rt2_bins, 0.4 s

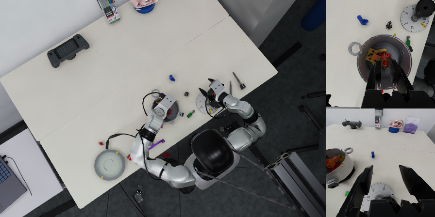R 282 -199 138, 89 17 -42, 19 -98 0, 56. L 296 10 108, 15 -47 -87, -95 -30 0, 14. Camera 76 163 1440, 17 -10 -98, -56 -83 -1

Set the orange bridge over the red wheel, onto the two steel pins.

0 128 128 128 128 128 128 84 130 128 127 128 129 128 255
